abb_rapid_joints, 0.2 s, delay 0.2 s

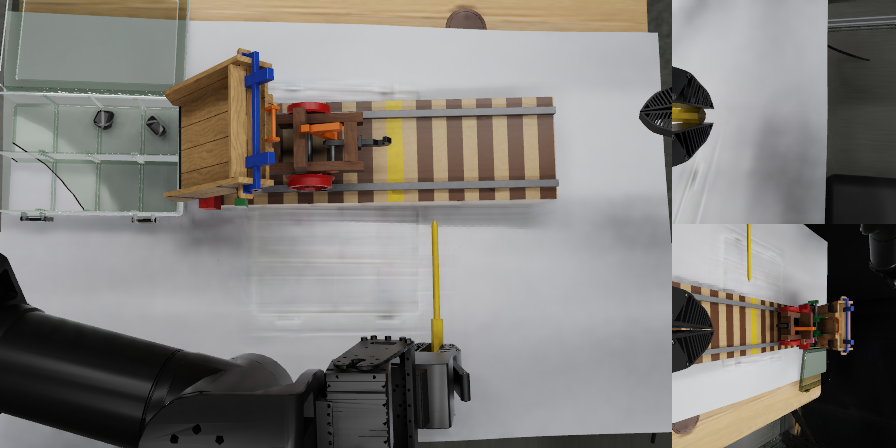R joints -60 -74 74 -71 -55 -19 84, 429 -347 194, -1 86 -50, 100 1 0, 0. L joints -52 19 -91 -127 -49 15 -75, 195 -165 83, 7 -46 -88, 0 89 -46, 11. Camera 295 -1 699, 7 -10 -99, -1 -100 9
T_ROB_R: MoveAbsJ [-59.9,-73.8,73.9,-71.0,-54.5,-19.2,84.3], vmax, fine, tool0;
T_ROB_R: g_MoveTo 0.0;
T_ROB_L: MoveAbsJ [-51.7,18.7,-91.5,-126.5,-49.5,14.7,-75.5], vmax, fine, tool0;
T_ROB_L: g_MoveTo 11.3;

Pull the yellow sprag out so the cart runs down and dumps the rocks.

T_ROB_L: MoveAbsJ [-54.9,5.7,-95.1,-113.2,-46.3,16.4,-89.1], vmax, fine, tool0;
T_ROB_L: g_MoveTo 0.0;
